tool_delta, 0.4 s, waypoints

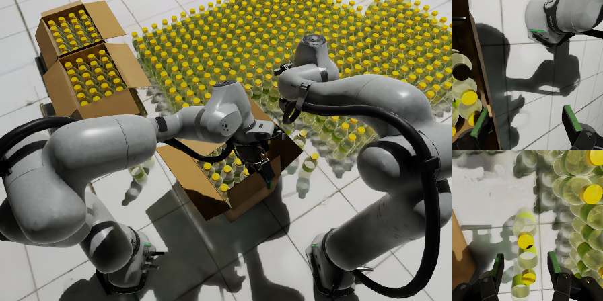R 259 914 690, 0 100 1, 87 -1 49, 62. L 108 836 340, 34 80 -49, 46 -59 -66, 91. Camera 1144, -1 88 48, 100 1 0

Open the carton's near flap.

R500500500500500500501 L505557590549501497500
